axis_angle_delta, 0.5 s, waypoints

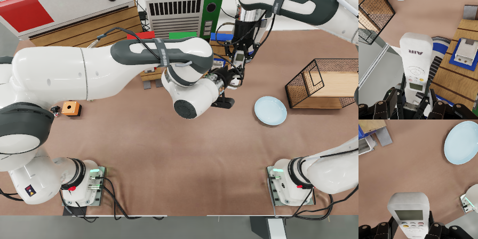R 432 -230 329, -46 -5 -89, -39 -88 25, 48. L 389 -194 362, 71 -57 -41, 38 80 -47, 54. Camera -53 22 929, 36 1 -93, 0 -100 -1

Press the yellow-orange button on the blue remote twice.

right rotation: -0.45 -0.04 -0.89 0.1; gripper: 0.9
left position: 2.1 -0.5 -0.5; rotation: -0.02 -0.34 0.94 0.2; gripper: 0.0
